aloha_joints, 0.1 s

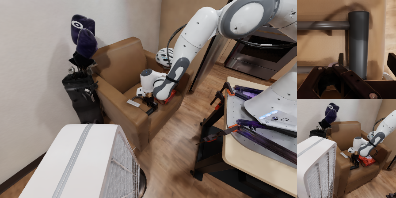R joints 2 69 9 -88 -20 151 -47, 601 110 -139, -9 -4 -100, -94 33 7, 70. Camera 390 549 534, 31 -57 -76, -88 -47 0
[0.034, 1.207, 0.151, -1.541, -0.343, 2.632, -0.814, 0.80]

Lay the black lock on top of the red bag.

[0.047, 1.304, 0.139, -1.454, -0.361, 2.652, -0.829, 0.80]
